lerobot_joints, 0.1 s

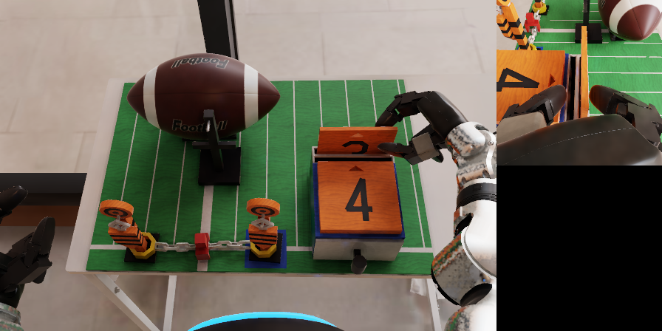R joints -61 -36 49 83 30 -12 23, 420 -185 129, 4 83 -55, 100 -5 0, 24, tips -13 68 128, -13 101 125, -48 44 59. L joints 18 95 -34 -24 -102 -52 22, 269 273 243, 69 -64 33, 70 70 -10, 51, tips 12 56 125, 13 117 133, 47 44 55. Camera 3 -6 757, 52 3 -85, -3 -100 -5
{"right_j1.pos": -61.1, "right_j2.pos": -35.8, "right_j3.pos": 49.4, "right_j4.pos": 82.9, "right_j5.pos": 29.5, "right_j6.pos": -12.4, "right_j7.pos": 23.2, "right_grip.pos": 25, "right_thumb_x.pos": -12.6, "right_thumb_y.pos": 68.4, "right_thumb_z.pos": 128.0, "right_index_x.pos": -12.8, "right_index_y.pos": 100.5, "right_index_z.pos": 125.1, "right_middle_x.pos": -48.2, "right_middle_y.pos": 43.9, "right_middle_z.pos": 59.0, "left_j1.pos": 18.3, "left_j2.pos": 95.2, "left_j3.pos": -34.2, "left_j4.pos": -24.4, "left_j5.pos": -102.5, "left_j6.pos": -52.5, "left_j7.pos": 21.9, "left_grip.pos": 52, "left_thumb_x.pos": 12.4, "left_thumb_y.pos": 55.8, "left_thumb_z.pos": 125.4, "left_index_x.pos": 13.0, "left_index_y.pos": 116.9, "left_index_z.pos": 133.0, "left_middle_x.pos": 47.4, "left_middle_y.pos": 44.3, "left_middle_z.pos": 54.9}

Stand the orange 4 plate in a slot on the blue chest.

{"right_j1.pos": -61.9, "right_j2.pos": -37.2, "right_j3.pos": 49.2, "right_j4.pos": 82.1, "right_j5.pos": 29.5, "right_j6.pos": -11.6, "right_j7.pos": 24.7, "right_grip.pos": 32, "right_thumb_x.pos": -12.5, "right_thumb_y.pos": 68.8, "right_thumb_z.pos": 127.9, "right_index_x.pos": -12.8, "right_index_y.pos": 100.5, "right_index_z.pos": 125.1, "right_middle_x.pos": -48.2, "right_middle_y.pos": 43.9, "right_middle_z.pos": 58.9, "left_j1.pos": 18.3, "left_j2.pos": 95.2, "left_j3.pos": -34.2, "left_j4.pos": -24.4, "left_j5.pos": -102.5, "left_j6.pos": -52.5, "left_j7.pos": 21.9, "left_grip.pos": 60, "left_thumb_x.pos": 12.2, "left_thumb_y.pos": 56.6, "left_thumb_z.pos": 125.3, "left_index_x.pos": 12.8, "left_index_y.pos": 116.0, "left_index_z.pos": 132.9, "left_middle_x.pos": 47.4, "left_middle_y.pos": 44.3, "left_middle_z.pos": 54.9}
